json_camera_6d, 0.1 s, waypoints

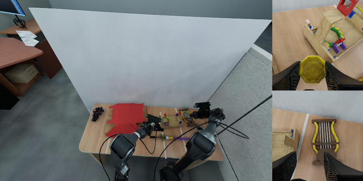R 465 190 875, -11 21 97, 99 -7 12, 44. L 161 277 901, 44 10 89, 86 22 -45, 40. Camera 924, 3 -69 -72
{"right": {"position": [0.465, 0.190, 0.875], "rotation": [-0.092, -0.976, 0.198, 0.990, -0.068, 0.123], "gripper": 0.044}, "left": {"position": [0.161, 0.277, 0.901], "rotation": [0.240, -0.971, -0.006, 0.864, 0.217, -0.454], "gripper": 0.040}}

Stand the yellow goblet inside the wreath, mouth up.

{"right": {"position": [0.465, 0.190, 0.875], "rotation": [-0.098, -0.975, 0.198, 0.990, -0.076, 0.115], "gripper": 0.045}, "left": {"position": [0.186, 0.264, 0.885], "rotation": [0.252, -0.967, 0.042, 0.871, 0.208, -0.445], "gripper": 0.027}}
